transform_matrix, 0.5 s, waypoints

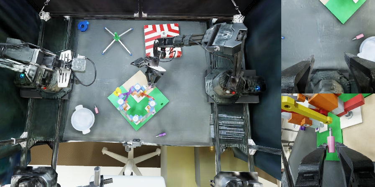R -18 -70 74, -85 17 -50, 52 47 -71, 13. L -10 257 213, 0 -35 -94, -100 0 0, 56. Camera -218 -22 935, 18 1 -98, 3 -100 0
right matrix: -0.116 0.517 -0.848 -0.018 0.865 0.472 0.170 -0.070 0.488 -0.714 -0.502 0.074; gripper: 0.013
left matrix: -0.001 -1.000 0.005 -0.010 -0.935 -0.001 -0.354 0.257 0.354 -0.005 -0.935 0.213; gripper: 0.056

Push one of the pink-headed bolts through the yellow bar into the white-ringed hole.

right matrix: -0.124 0.517 -0.847 -0.020 0.857 0.486 0.171 -0.069 0.500 -0.704 -0.504 0.077; gripper: 0.000
left matrix: -0.005 -1.000 0.006 -0.010 -0.936 0.002 -0.352 0.257 0.352 -0.007 -0.936 0.213; gripper: 0.057
